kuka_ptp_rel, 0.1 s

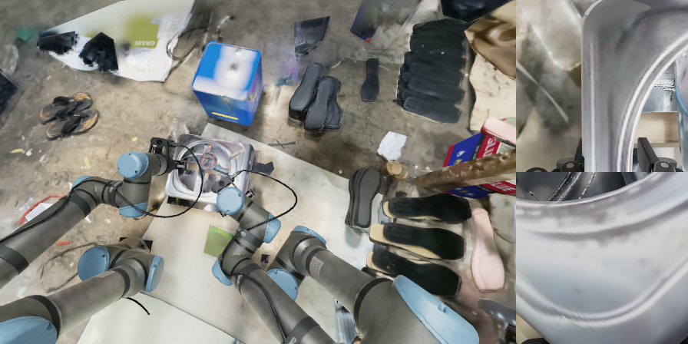R joints -30 -69 -148 -48 89 19, 260 -127 76, 8 7 -99, 66 -75 0, 81. L joints -95 -84 -140 -30 91 -1, 397 141 98, 30 -2 -95, -7 -100 0, 46. Camera 190 -261 980, 22 8 -97, 11 -99 -5

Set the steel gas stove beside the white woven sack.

R: PTP_REL {A1 -0.14, A2 -0.13, A3 0.15, A4 -0.06, A5 0.03, A6 -0.13}
R: GRIP(71.4)
L: PTP_REL {A1 0.02, A2 0.08, A3 0.00, A4 -0.13, A5 0.00, A6 0.02}
L: GRIP(22.7)
